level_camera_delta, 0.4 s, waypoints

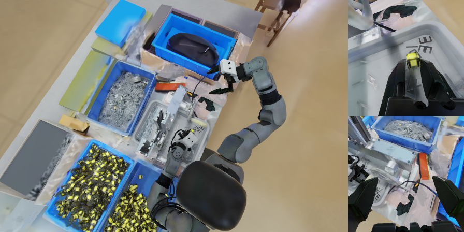R 146 590 302, -81 59 -3, -2 3 100, 82. L 87 822 140, 51 51 69, 71 21 -67, 20. Camera 853, 0 96 27, 100 0 0

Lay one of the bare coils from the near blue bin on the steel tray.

L509503508500499502494
